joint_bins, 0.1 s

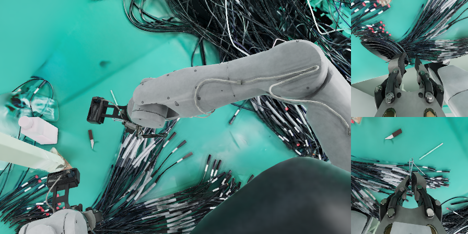R joints 6 -78 -30 -73 12 14 39, 498 11 95, 27 26 -93, 72 -69 2, 4. L joints 18 -24 -10 -127 11 39 -72, 319 221 178, 14 -6 -99, -35 -94 0, 22. Camera 208 35 1018, 23 -15 -96, -56 -83 0

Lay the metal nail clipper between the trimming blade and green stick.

120 115 134 145 136 148 127 0 128 128 128 128 128 128 128 46
